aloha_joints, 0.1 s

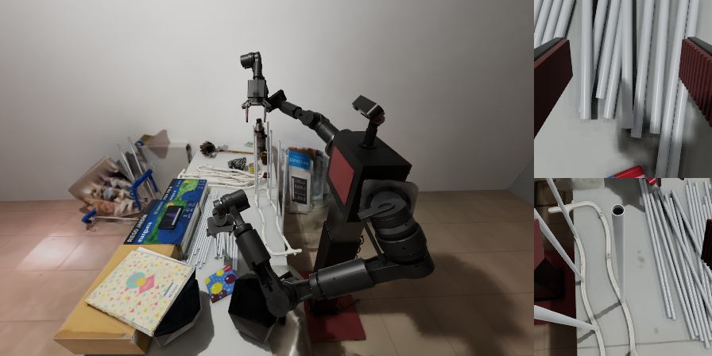R joints -57 13 130 -95 134 115 -16, 376 -297 549, 5 67 -74, 100 -9 -1, 83. L joints 29 81 -64 -77 -53 86 18, 544 70 131, 14 -47 -87, -98 -21 -5, 60. Camera 358 736 892, -3 -83 -56, -100 4 0
[0.513, 1.411, -1.108, -1.340, -0.929, 1.497, 0.321, 0.70, -0.996, 0.231, 2.263, -1.660, 2.341, 2.014, -0.286, 0.97]

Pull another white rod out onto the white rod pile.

[0.510, 1.329, -1.172, -1.445, -0.993, 1.602, 0.305, 1.00, -0.996, 0.231, 2.263, -1.660, 2.341, 2.014, -0.286, 1.00]
